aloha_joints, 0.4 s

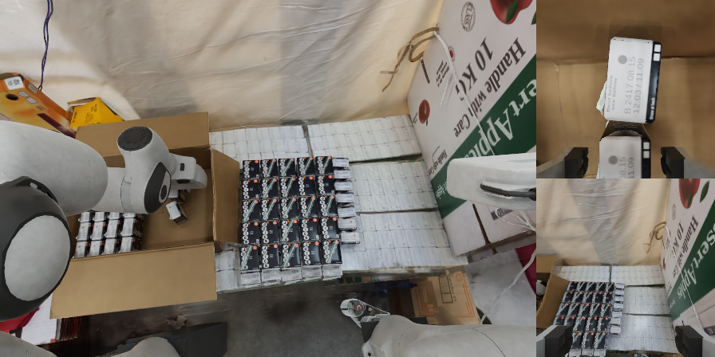R joints 2 -77 5 -149 2 105 50, 237 -271 560, 55 0 -83, 0 -100 0, 78. L joints -4 19 -2 -145 2 163 38, 452 253 59, 0 0 -100, -3 -100 0, 56. Camera 111 12 859, 40 -3 -91, -9 -100 0
[-0.074, 0.326, -0.036, -2.524, 0.031, 2.843, 0.670, 0.71, 0.039, -1.347, 0.081, -2.598, 0.040, 1.839, 0.866, 1.00]

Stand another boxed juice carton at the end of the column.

[-0.079, 0.323, -0.031, -2.528, 0.039, 2.851, 0.663, 0.65, 0.039, -1.347, 0.081, -2.598, 0.040, 1.839, 0.866, 1.00]
